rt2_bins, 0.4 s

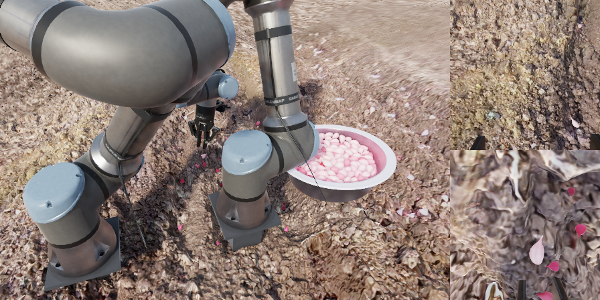R 410 -192 60, -17 19 -97, -73 -68 -1, 26. L 372 265 532, 47 -1 -88, 0 -100 1, 88. Camera -505 9 753, 75 -25 -61, -31 -95 0

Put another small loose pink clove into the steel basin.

0 126 128 109 141 114 112 181 128 128 128 128 128 128 0
